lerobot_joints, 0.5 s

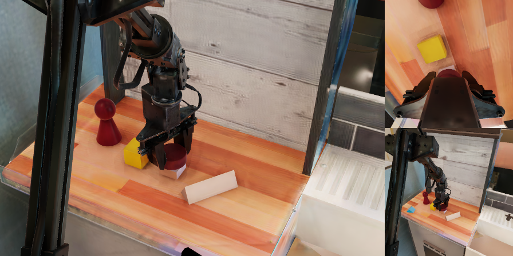R joints 19 37 7 2 45 -56, 349 118 32, 1 0 -100, 96 -29 1, 40. Camera -124 -192 530, 67 39 -63, 50 -87 0
{"j1.pos": 18.6, "j2.pos": 36.5, "j3.pos": 6.7, "j4.pos": 1.8, "j5.pos": 45.2, "j6.pos": -56.1, "grip.pos": 71}

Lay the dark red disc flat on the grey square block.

{"j1.pos": 18.2, "j2.pos": 37.4, "j3.pos": 6.8, "j4.pos": 2.7, "j5.pos": 43.7, "j6.pos": -55.7, "grip.pos": 52}
